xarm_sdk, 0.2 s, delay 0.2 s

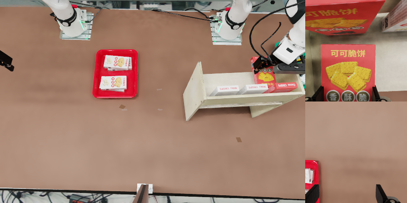R 546 -544 438, 3 1 -100, 3 -100 0, 89. L 473 514 318, 7 0 -100, 1 -100 0, 75. Camera 866 21 1045, -32 0 -95, -2 100 1
right.set_servo_cartesian([545.9, -543.9, 438.0, -179.8, -1.9, 1.9])
right.set_gripper_position(850)
left.set_servo_cartesian([472.7, 513.7, 317.7, 180.0, -4.0, 0.4])
left.set_gripper_position(721)

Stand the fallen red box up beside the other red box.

left.set_servo_cartesian([470.1, 511.0, 322.2, 179.7, -4.1, 0.8])
left.set_gripper_position(715)
